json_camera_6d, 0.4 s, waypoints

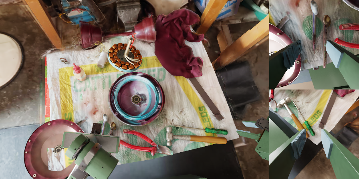R 362 129 622, -37 5 93, 62 -73 29, 33. L -124 176 663, -2 21 98, 99 10 0, 56. Camera 743, 4 -34 -94
{"right": {"position": [0.362, 0.129, 0.622], "rotation": [-0.689, -0.684, -0.240, 0.621, -0.728, 0.292], "gripper": 0.033}, "left": {"position": [-0.124, 0.176, 0.663], "rotation": [0.102, -0.972, 0.212, 0.995, 0.104, 0.000], "gripper": 0.056}}

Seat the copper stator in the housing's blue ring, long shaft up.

{"right": {"position": [0.365, 0.129, 0.624], "rotation": [-0.692, -0.682, -0.237, 0.619, -0.729, 0.291], "gripper": 0.034}, "left": {"position": [-0.085, 0.053, 0.681], "rotation": [0.281, -0.960, -0.020, 0.958, 0.281, -0.053], "gripper": 0.055}}
